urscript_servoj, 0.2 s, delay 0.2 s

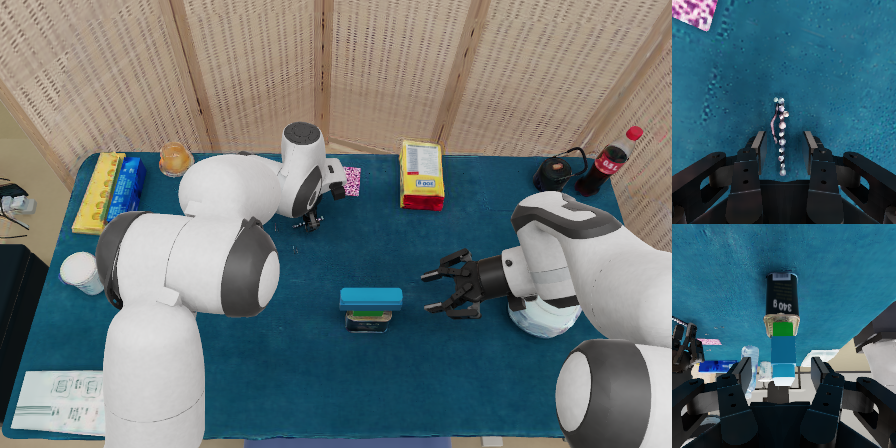R joints -7 1 -4 -148 59 112 -12, 388 -152 173, -5 82 -57, -100 -6 1, 54. L joints -5 39 -7 -106 7 144 7, 622 112 25, -1 -1 -100, -94 -35 1, 32. Camera 7 41 1109, 49 0 -87, 4 -100 2
servoj([-0.1201, 0.0131, -0.0758, -2.5789, 1.0302, 1.9583, -0.2025]) # right
rq_move(94) # right
servoj([-0.0870, 0.6760, -0.1292, -1.8520, 0.1280, 2.5135, 0.1286]) # left
rq_move(158) # left

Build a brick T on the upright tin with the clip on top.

servoj([-0.0914, 0.6969, -0.1246, -1.8311, 0.1301, 2.5186, 0.1239]) # left
rq_move(166) # left
